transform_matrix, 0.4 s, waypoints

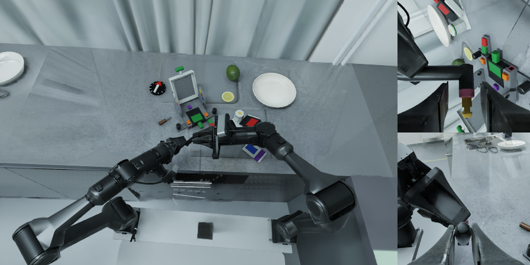R 228 51 184, -1 97 -24, 100 -1 -10, 14. L 218 105 158, 69 -59 -43, -8 53 -84, 27. Camera -115 28 873, 47 2 -88, 6 -100 1
right matrix: 0.096 0.995 -0.009 0.228 0.242 -0.014 0.970 0.051 0.965 -0.095 -0.242 0.184; gripper: 0.014
left matrix: -0.723 -0.077 0.686 0.218 -0.613 0.529 -0.587 0.105 -0.318 -0.845 -0.430 0.158; gripper: 0.027

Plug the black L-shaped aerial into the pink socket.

right matrix: 0.094 0.995 -0.014 0.227 0.238 -0.009 0.971 0.051 0.967 -0.095 -0.238 0.185; gripper: 0.000
left matrix: -0.718 -0.187 0.670 0.206 -0.655 0.506 -0.561 0.124 -0.234 -0.842 -0.486 0.160
